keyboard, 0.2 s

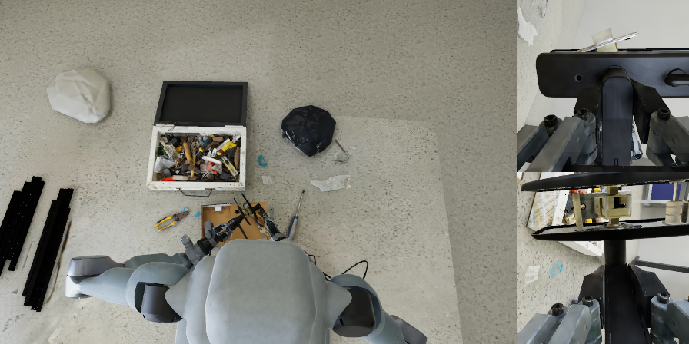R 29 1220 229, -45 35 82, -24 -93 27, 22. L -60 1236 202, 79 -3 62, -24 -93 27, 22. Camera 1502, 1 95 31, 100 -1 0

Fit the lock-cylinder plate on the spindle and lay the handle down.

R> a1 r2 w1 z15 L> a1 x22
